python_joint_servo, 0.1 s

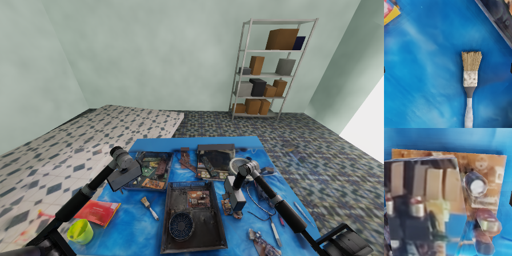R joints 135 -77 -125 -72 39 102 -68, 551 -205 37, -1 10 -99, 99 14 1, 82. L joints -114 -78 126 -106 -16 117 -85, 575 354 149, 10 10 -99, 72 -69 0, 81. Torso joints 466. Base. Camera 138 1 820, 85 1 -53, 2 -100 0
right.servo_j([2.348, -1.346, -2.190, -1.263, 0.683, 1.774, -1.184])
right.gripper.move(0.082)
left.servo_j([-1.981, -1.370, 2.192, -1.858, -0.285, 2.044, -1.482])
left.gripper.move(0.081)
torso.move(0.466)
base.move(0.000, 0.000, 0.000)

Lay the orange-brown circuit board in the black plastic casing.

right.servo_j([2.345, -1.348, -2.193, -1.251, 0.681, 1.761, -1.188])
left.gripper.move(0.082)
